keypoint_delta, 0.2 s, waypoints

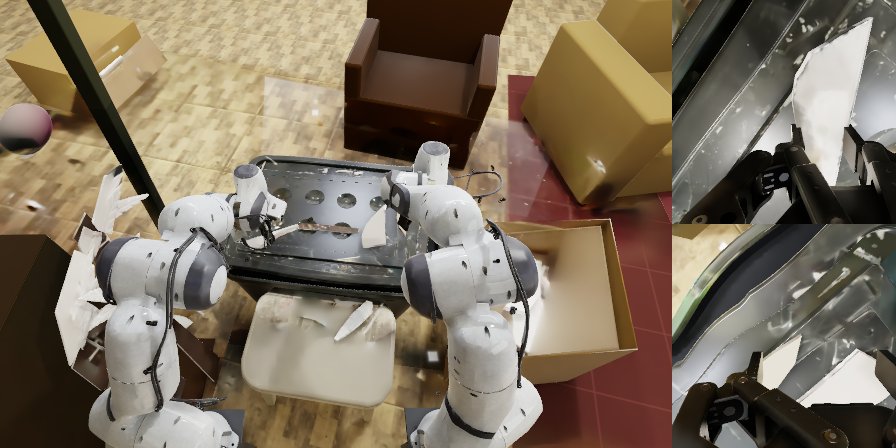R 252 1048 716, 0 100 0, -76 0 -65, 88. L -246 1113 699, 1 100 1, -48 0 87, 34. Camera 1177, -1 83 56, 100 1 0

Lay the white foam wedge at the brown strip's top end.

R495520531513500469487500527 L491500551520500470476500526
